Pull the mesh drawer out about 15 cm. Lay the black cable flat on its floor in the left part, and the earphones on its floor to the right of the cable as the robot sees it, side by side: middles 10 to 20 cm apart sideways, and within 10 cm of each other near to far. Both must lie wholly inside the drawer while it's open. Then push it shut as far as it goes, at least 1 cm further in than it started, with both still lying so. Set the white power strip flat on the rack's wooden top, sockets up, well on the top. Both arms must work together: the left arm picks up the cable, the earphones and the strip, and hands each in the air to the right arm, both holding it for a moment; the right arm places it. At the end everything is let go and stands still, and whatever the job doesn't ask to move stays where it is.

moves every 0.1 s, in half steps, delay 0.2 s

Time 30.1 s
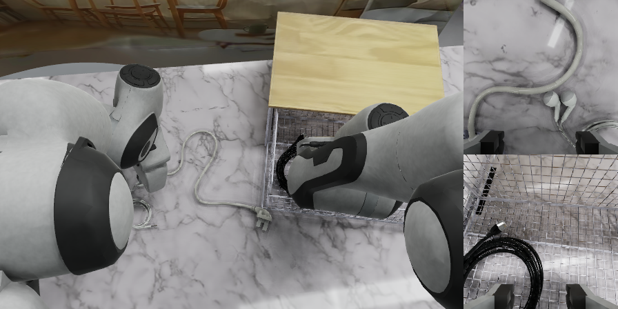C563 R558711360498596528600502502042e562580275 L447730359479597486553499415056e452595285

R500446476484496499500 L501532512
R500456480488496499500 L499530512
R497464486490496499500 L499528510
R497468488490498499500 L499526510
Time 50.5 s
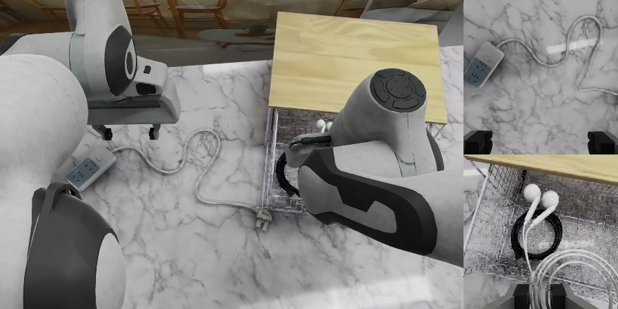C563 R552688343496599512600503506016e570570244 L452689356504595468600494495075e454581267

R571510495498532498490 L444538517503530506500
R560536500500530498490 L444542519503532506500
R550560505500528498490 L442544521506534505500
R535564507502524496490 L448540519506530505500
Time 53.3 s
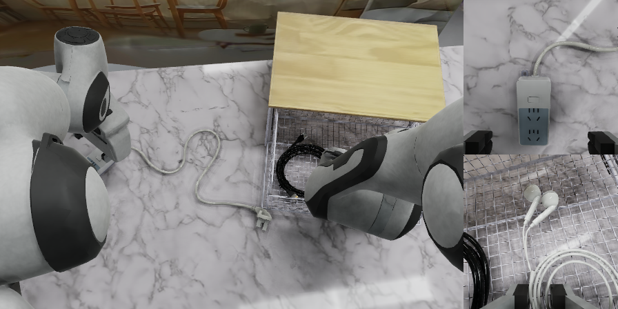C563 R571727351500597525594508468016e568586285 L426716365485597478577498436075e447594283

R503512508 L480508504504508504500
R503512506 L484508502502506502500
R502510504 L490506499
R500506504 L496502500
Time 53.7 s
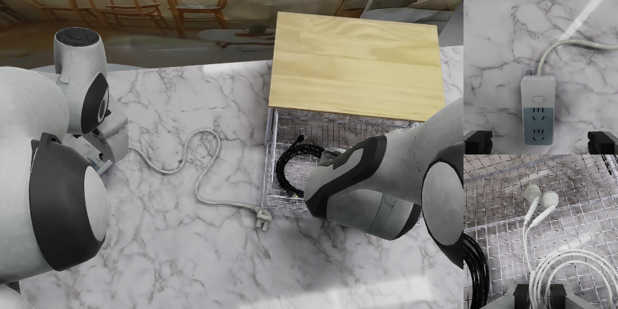C563 R571728352500597525594508468016e568587286 L424717366483596480575500434075e446594283

hold
L504498500
R500496500 L504498500
R500496498 L504498500
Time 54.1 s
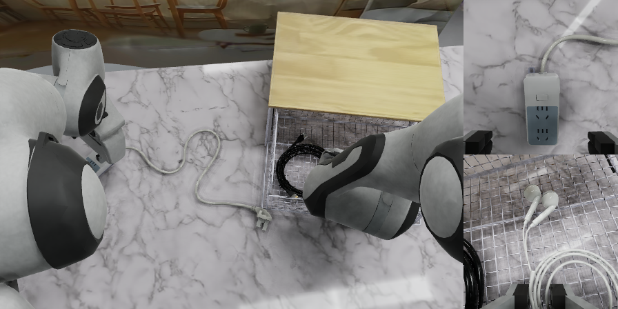C563 R571729352500597526594508468016e569588287 L423717366483596480575500433075e446594283

R500496498 L504498500
R500496498 L504498500
R500496498
R500496498
R500496498
R500496498
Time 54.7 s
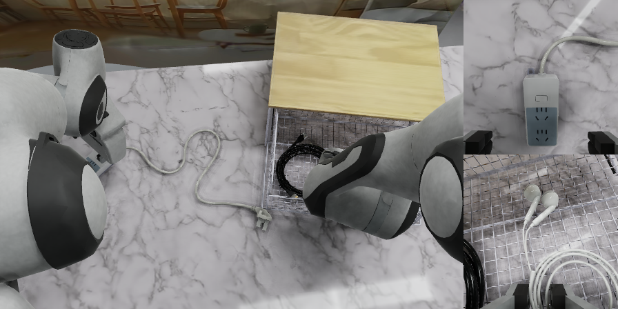C563 R571729352500597526594508468016e569588287 L424717366483597480574500433075e446594283

R500496498500500500516 L500502500
R500496498500500500516 L502506500
R498488496498500500516 L504520504
R496478496496498500500 L507534507
R491450493492494499500 L511554511500498500500
R485424491486492499500 L512568517
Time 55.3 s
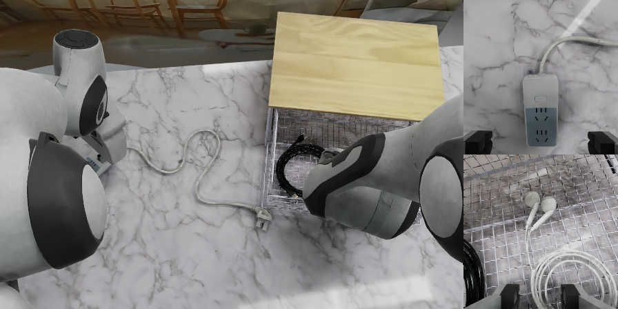C563 R571729352500597526594508468032e567587286 L424718366483597480574499433075e445595284

R477400484484490499500 L512570519
R468388477482488500500 L510566519500494502500
R467398471484488501500 L508554517502494502500
R465414447484490501500 L507546515502494504500
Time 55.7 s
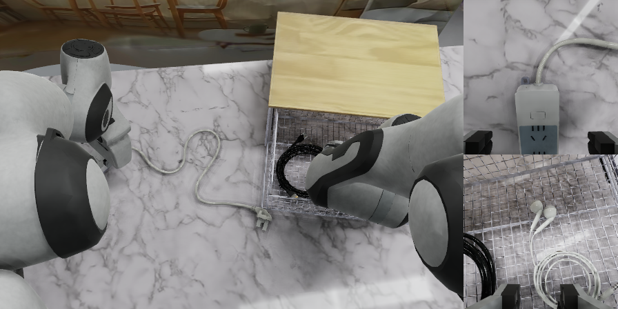C563 R570719353500598519596505472032e564582278 L426727367484597480574498433075e445599287

R467430427482488498500 L505540513
R471448425484490497500 L503532510
R470464413486490497500 L501530510
R471476403486490497500 L501528508
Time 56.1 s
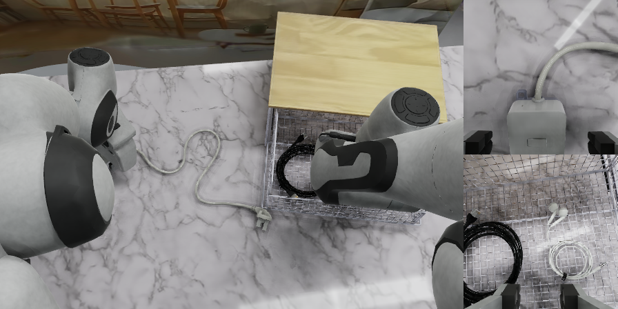C563 R564708348499599511598503479032e564575264 L427733368485597480575498434075e445603290

R473486401486492497500 L499524508
R476502395486492497500 L499522506
R480514396488490497500 L499518506
R486514418492492497500 L499514506
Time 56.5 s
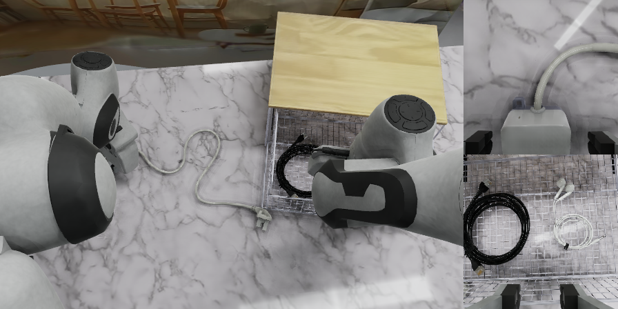C563 R560706336499600505599502485032e566572256 L427735368485597480575498434075e444605292

R488528435494494497500 L499510506
R491540451496496498500 L499508506
R493552467 L497508506
R496562482 L498508504
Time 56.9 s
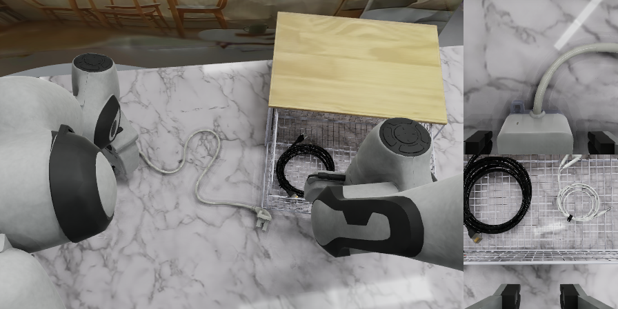C563 R559709327499600501599501488032e567571253 L427736368485597480575498434075e445606292

R499560492 L498506504
R500554498496498496500 L498504502
R500542500497500494500 L498502500500500500460
R498528504 L498500500500500500460
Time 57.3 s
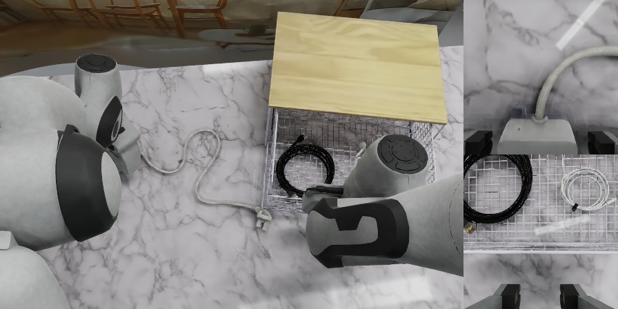C563 R558715324498600501599502489032e565572256 L427737369483597480576500435075e445607293

R495518506 L498498500500500500460
R495514506 L500498500500500498460
R496514504 L500498500500500498460
R496514504 L500498500500500498460
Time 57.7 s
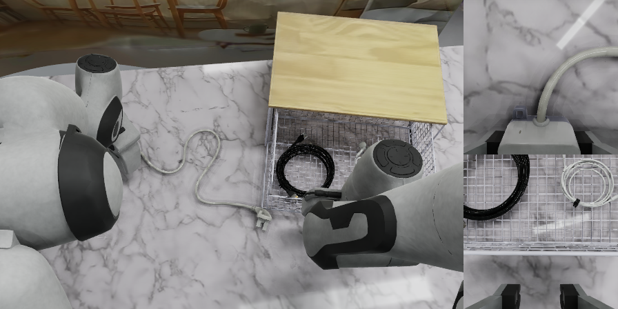C563 R559717324499600501599501489032e563573260 L427738369483597480576500435048e445607293

R497514506 L500492500
R499512506 L500486500
R501508510 L502472498
R503504512 L504458496500498498490
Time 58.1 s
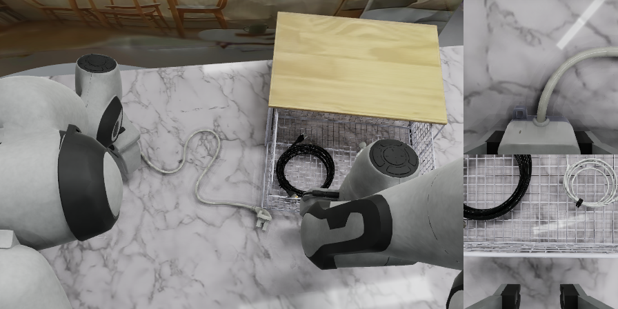C563 R558718324500600500599500490032e563574261 L427737369483597480576500435048e445607293

R504500516 L513438491498490498490
R504500520 L522420484498482498490
R506500527 L536408475496468498490
R507502531 L551406467496458496490
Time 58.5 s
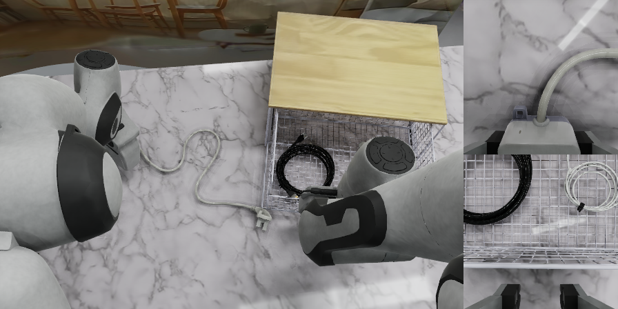C563 R558718326500600501599500490032e562574263 L426733370482597481578502437048e446605292

R508502541 L566410458497452494490
R512502547498500502500 L573416453497448494490
R513502557500498502500 L575420451497446494490
R516502570502498502500 L573424449495444493490
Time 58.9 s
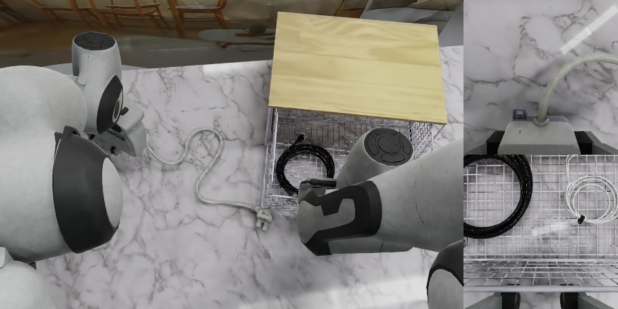C563 R558718331500600501599500488032e561576265 L432722370486597479589503455048e448599288

R517502578504498500500 L573424451497444492490
R516502582504498500500 L571426450497442492490
R516502584508498501500 L571428450497442492490
R516504582510498501500 L571428448497444492490
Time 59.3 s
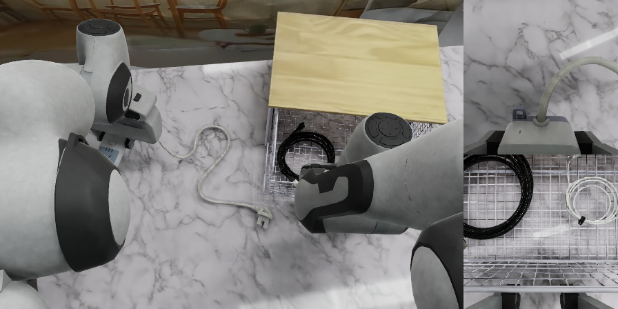C563 R559718341500600504599500489032e559578270 L441714367492597476598503481048e451593283

R515504580518498502500 L571430448497444492490
R515504580524498502500 L573432449497444492490
R515504574528498503500 L573434449497444492490
R516504570530498503500 L573436451497444492490
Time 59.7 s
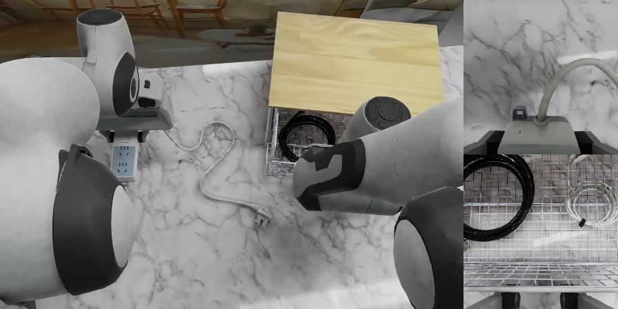C563 R560719352500599512599501489032e559581276 L449706364499597476600503509048e454588278

R518502566530498501500 L573438451497444492490
R518500562528498501500 L571440450497444492490
R519500556522498500500 L571442448497444492490
R517498552518498502500 L571444448497446492490
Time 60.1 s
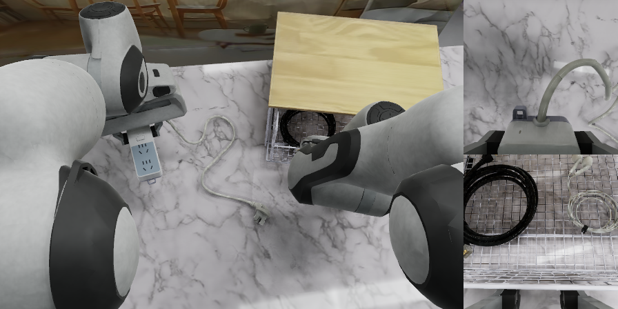C563 R560720360499596527599504489032e560584281 L457699361506597477593503537048e456584272

R518496546512498501500 L571446448497446492490
R516494544510498501500 L571448448499444492490
R517492538508498499500 L571450450499444492490
R515490534506498499500 L567452452501446492490
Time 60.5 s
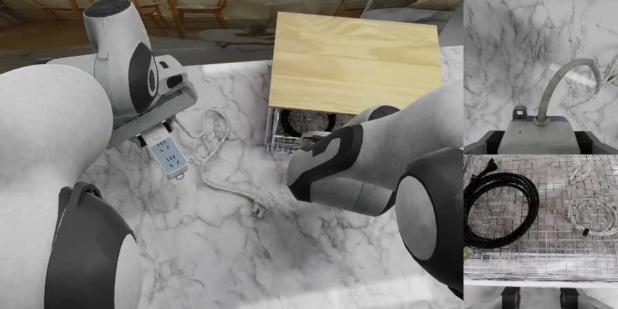C563 R561721365499594533599505490032e562587285 L466693358512597480579503561048e458581267

R514490527 L552462459501460492490
R516490524 L546468460501466492490
R516490522 L542472464501468492490
R516490522 L539474466503468492490
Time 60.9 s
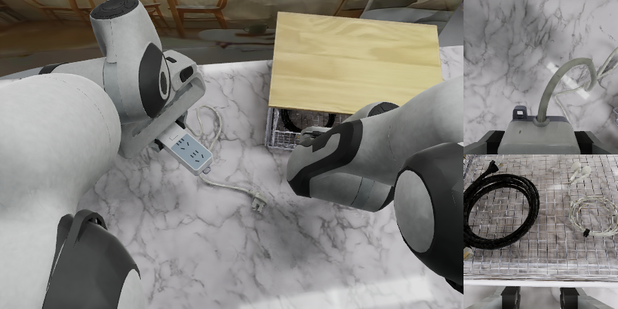C563 R561721367499594534599505490032e563588286 L473689355517597483564503577048e459578261

R516490520 L537476469503474492490
R516490520 L533476469503478492490
R514490517 L531476469501480492490
R514490517 L531478469501480492490
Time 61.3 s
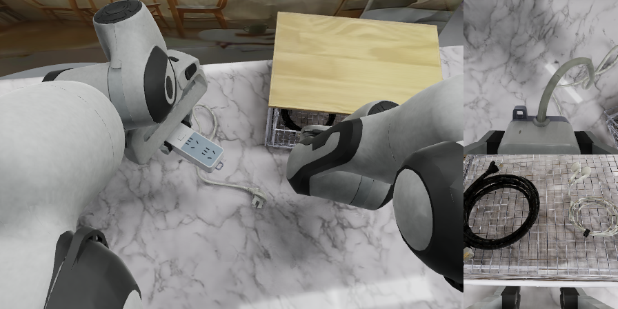C563 R561721368499594534599505490032e563588287 L477687354519597486553502585048e460576259

R514490517 L531478471503482492490
R514490517 L531480471503484492490
R515490515 L529480471503486492490
R515490515 L523482472501488492490
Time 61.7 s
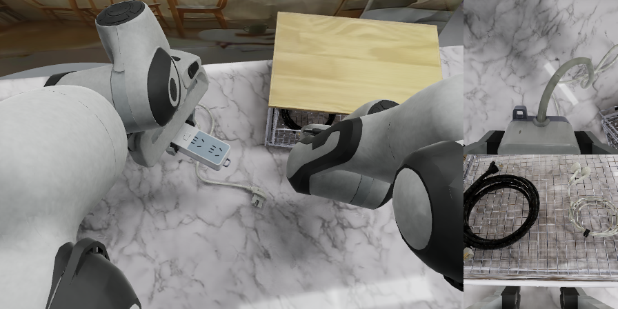C563 R561721369499594535599505489032e563588287 L479686353520597487546502589048e460576257

R515490513 L519484474501492494490
R515490513 L516486475501494494490
R515490513 L516488477501496492490
R513490509 L514488477503496492490
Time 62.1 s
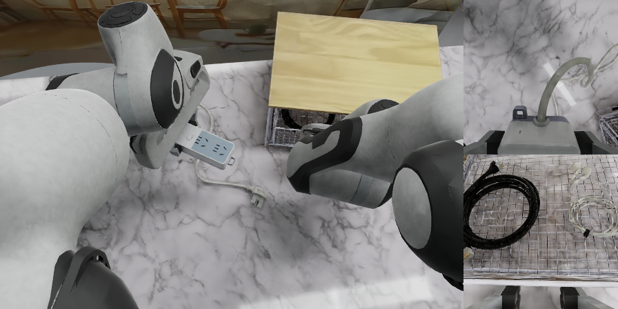C563 R561721370499594535599505490032e563588287 L480685353520597488543502590048e460575255

R510494505 L512488479503498494490
R506496501 L508490483
R504496498 L503494490
R504496498
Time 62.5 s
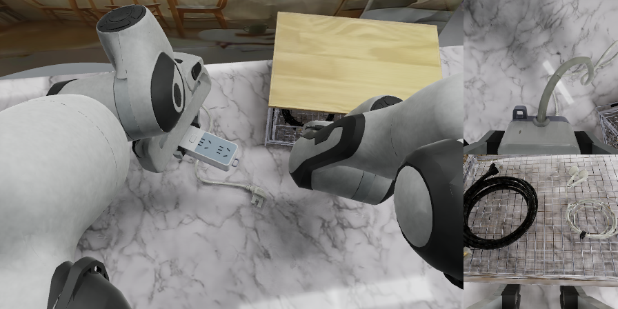C563 R563720371499594535599504491032e563588287 L482684350523597489542501591048e460574253

R504496500
R502496500 L499504506
R502496500 L499504506
R502496500 L499504506
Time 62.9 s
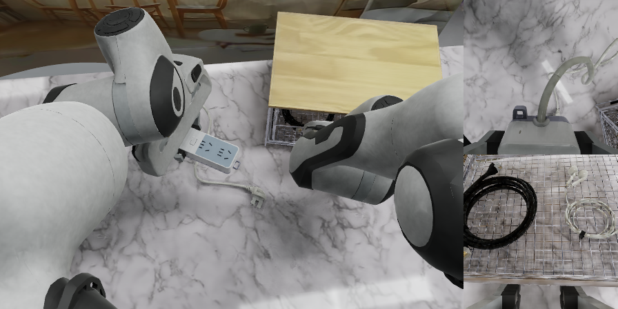C563 R563720371499594535599505491032e563588287 L482683349523597489542500591048e460574251

R500496500 L499504506
R500496500 L499504506
R500496500 L499504506
R500496500 L499504506
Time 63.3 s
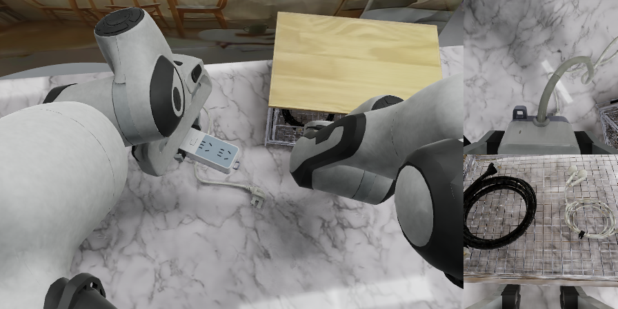C563 R563720371499594535599505491032e563588287 L482683349523597489542500591048e460574252

R500496500 L499504506
R499492494498498500500 L499504506
R499490488496496500500 L499504506
R497480472486490497500 L499502506
R492472453478484496500 L500500504
R480456434470476495500
R463446418469470493500
